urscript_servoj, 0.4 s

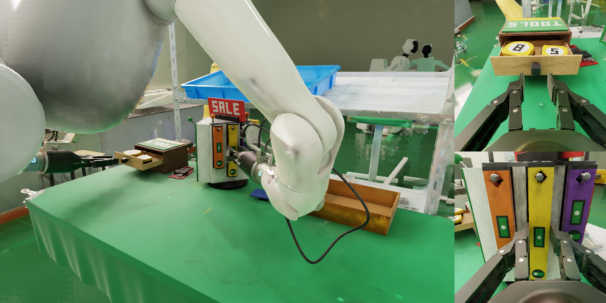R joints 40 -53 -63 51 20 -63 -73, 419 -51 143, 66 75 0, 75 -66 0, 28. L joints 19 66 -9 -63 -3 62 71, 255 350 83, 97 -8 -24, -9 -100 -1, 33. Camera -435 -534 422, 82 49 -28, 51 -86 0
servoj([0.7038, -0.9214, -1.1014, 0.8902, 0.3408, -1.1065, -1.2746]) # right
rq_move(179) # right
servoj([0.3368, 1.1564, -0.1627, -1.0989, -0.0564, 1.0903, 1.2429]) # left
rq_move(167) # left

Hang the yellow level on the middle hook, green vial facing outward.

servoj([0.7050, -0.9204, -1.1025, 0.8907, 0.3394, -1.1037, -1.2772]) # right
rq_move(139) # right
rq_move(164) # left
